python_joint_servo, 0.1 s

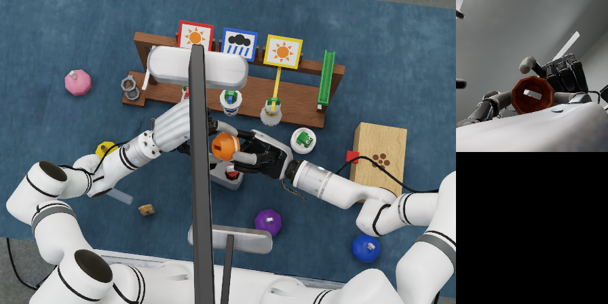R joints 47 -83 6 -94 -107 47 119, 293 27 283, -8 72 69, 61 58 -54, 53, tips -3 86 135, -15 131 153, -14 79 81, -30 80 71, -46 83 61. L joints -42 -104 -3 -52 113 105 -33, 295 38 285, -32 -94 -15, 48 -30 83, 68, tips 3 77 138, 18 138 150, 18 80 81, 34 81 71, 54 79 71. Camera -4 -1 1354, 26 3 -97, 11 -99 0
right.servo_j([0.825, -1.450, 0.110, -1.648, -1.869, 0.828, 2.073])
right.gripper.move(0.053)
right.move_thumb(-0.003, 0.086, 0.135)
right.move_index(-0.015, 0.131, 0.153)
right.move_middle(-0.014, 0.079, 0.081)
right.move_ring(-0.030, 0.080, 0.071)
right.move_little(-0.046, 0.083, 0.061)
left.servo_j([-0.729, -1.817, -0.046, -0.906, 1.976, 1.827, -0.580])
left.gripper.move(0.068)
left.move_thumb(0.003, 0.077, 0.138)
left.move_index(0.018, 0.138, 0.150)
left.move_middle(0.018, 0.080, 0.081)
left.move_ring(0.034, 0.081, 0.071)
left.move_little(0.054, 0.079, 0.071)

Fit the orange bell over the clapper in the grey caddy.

right.gripper.move(0.006)
left.gripper.move(0.064)
left.move_thumb(0.003, 0.077, 0.137)
